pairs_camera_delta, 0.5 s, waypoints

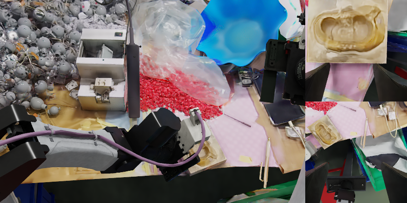R 247 -3 589, 9 5 99, 99 14 -10, 87. L 67 138 836, 68 11 73, 37 80 -47, 70. Camera 813, 0 -51 -86

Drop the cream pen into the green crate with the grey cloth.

R: position x=+5 y=+11 z=+45 rotation rx=-1.7 ry=-0.1 rz=+1.4 grip=-40 | L: position x=-39 y=-26 z=-30 rotation rx=+2.8 ry=+1.1 rz=-0.9 grip=-17
